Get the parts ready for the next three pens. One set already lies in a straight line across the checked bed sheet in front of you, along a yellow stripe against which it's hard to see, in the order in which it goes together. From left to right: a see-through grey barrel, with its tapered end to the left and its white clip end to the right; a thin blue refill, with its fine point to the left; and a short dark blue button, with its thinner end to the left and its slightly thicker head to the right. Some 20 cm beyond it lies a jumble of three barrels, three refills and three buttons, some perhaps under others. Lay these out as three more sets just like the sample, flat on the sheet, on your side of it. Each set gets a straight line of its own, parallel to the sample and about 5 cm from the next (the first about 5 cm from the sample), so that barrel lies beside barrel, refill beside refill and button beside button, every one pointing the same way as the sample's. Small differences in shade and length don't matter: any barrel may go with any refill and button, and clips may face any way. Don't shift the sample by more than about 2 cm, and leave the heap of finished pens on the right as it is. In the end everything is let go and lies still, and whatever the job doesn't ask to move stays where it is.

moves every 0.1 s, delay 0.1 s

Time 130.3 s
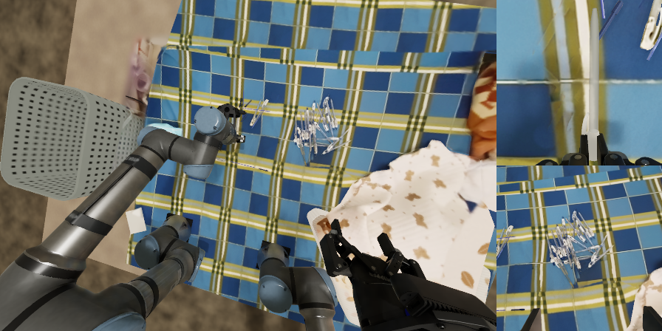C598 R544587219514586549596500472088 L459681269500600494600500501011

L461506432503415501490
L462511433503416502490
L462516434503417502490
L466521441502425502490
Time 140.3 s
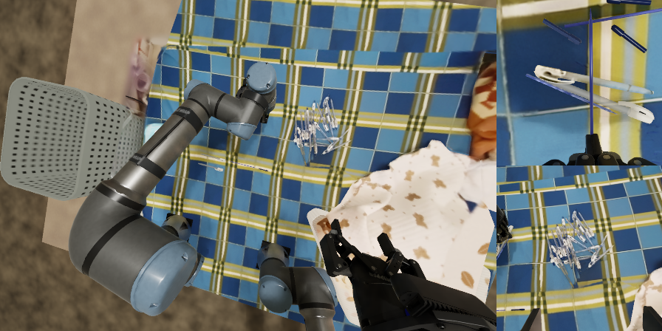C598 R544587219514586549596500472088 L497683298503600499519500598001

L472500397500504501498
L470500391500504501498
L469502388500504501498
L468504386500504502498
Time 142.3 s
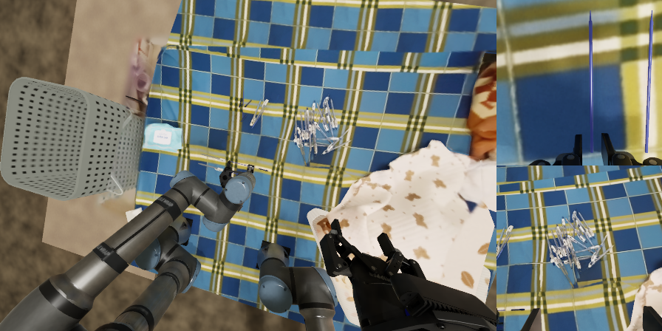C598 R544587219514586549596500472088 L477693229500600500526500597020

hold
L500493500
L500487500
L501478506500498500500
L502471511500495500500
L504471535500483500494
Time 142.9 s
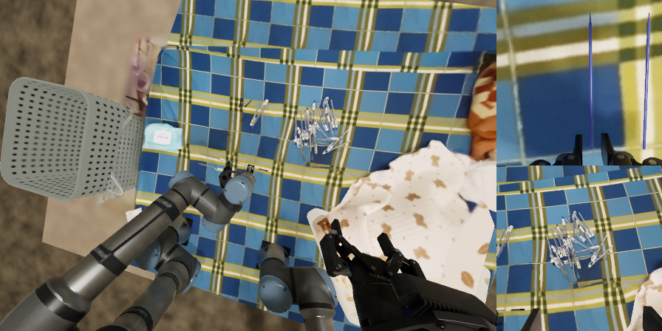C598 R544587219514586549596500472088 L478691230500600500525500597020

L506472557500472500494
L509478581500460500494
L511484599500451500490
L512491610500445500500
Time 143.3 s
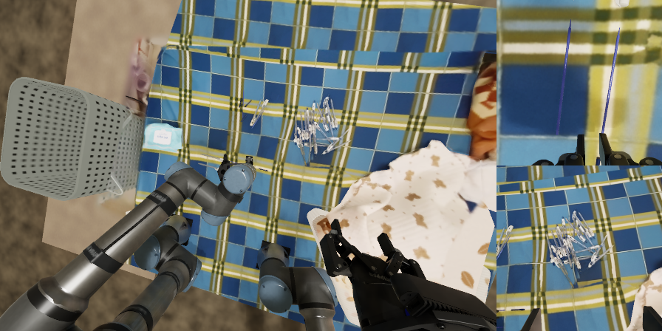C598 R544587219514586549596500472088 L479684241500600500506500600015

L512495617500442500500
L512498620500441500500
L512499621500440500500
L512500620500440500500
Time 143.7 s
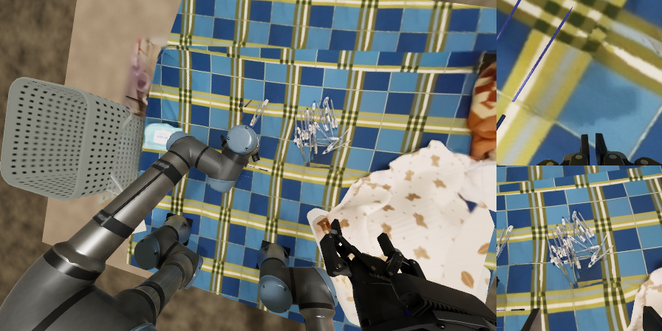C598 R544587219514586549596500472088 L484682272500600500455500589010

L512500619500441500500
L511500607500447500500
L509500595500453500500
L506501570500465500500
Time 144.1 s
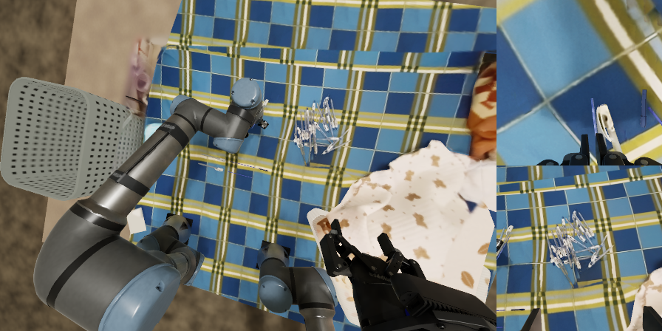C598 R544587219514586549596500472088 L487682296500600500422500563010

L504501549500475500500
L502501530500485500500
L500500517500492500500
L499500509500496500500
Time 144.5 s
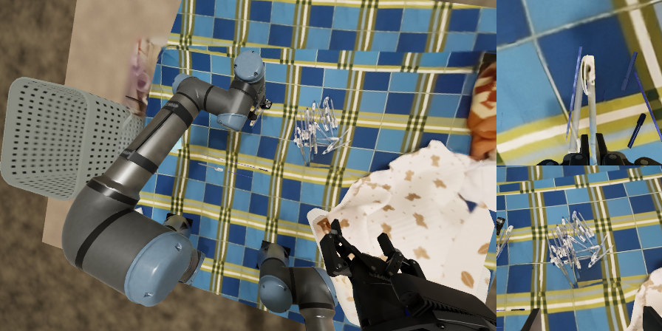C598 R544587219514586549596500472088 L489683310500600500409500542010

L499500504
L499500502
hold
hold
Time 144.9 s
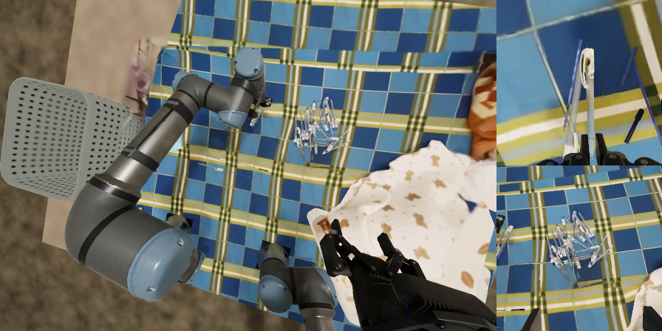C598 R544587219514586549596500472088 L489683311500600500408500540010

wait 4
L500509500500500500506
L500518500500500500506
L500526500500500500506
L500532499500500500506
L500529499
